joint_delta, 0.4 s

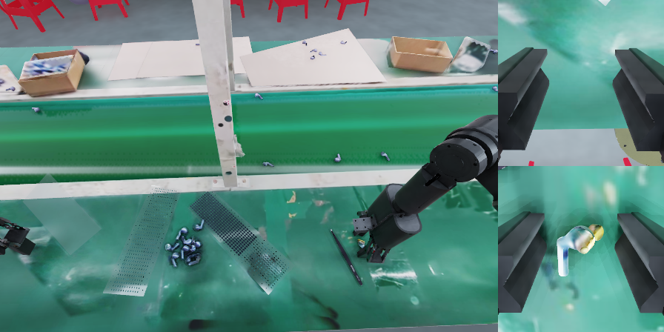R joints -42 65 47 -79 47 103 -55, 508 -314 12, 0 1 -100, 100 -5 0, 40. L joints -127 -68 121 -111 -48 130 -49, 452 425 133, -6 1 -100, 1 -100 -1, 37. Torso joints 124. Base. Camera 309 -44 613, 58 1 -81, 1 -100 -1

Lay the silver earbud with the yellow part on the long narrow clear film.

R501500500500500501504492 L500500500500500500500502 B500500500
